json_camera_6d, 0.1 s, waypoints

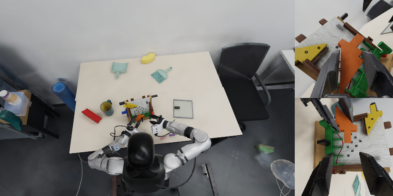R 21 135 1016, -79 -23 57, -9 -87 -48, 40. L -58 136 1034, 56 -79 25, 66 60 45, 32. Camera 1110, -2 -48 -88
{"right": {"position": [0.021, 0.135, 1.016], "rotation": [-0.609, 0.434, -0.664, -0.093, -0.871, -0.483], "gripper": 0.040}, "left": {"position": [-0.058, 0.136, 1.034], "rotation": [0.506, 0.086, -0.858, 0.659, 0.604, 0.449], "gripper": 0.032}}

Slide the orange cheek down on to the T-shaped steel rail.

{"right": {"position": [0.021, 0.135, 1.016], "rotation": [-0.615, 0.430, -0.661, -0.087, -0.870, -0.485], "gripper": 0.039}, "left": {"position": [-0.053, 0.135, 1.029], "rotation": [0.490, 0.094, -0.867, 0.665, 0.602, 0.441], "gripper": 0.000}}
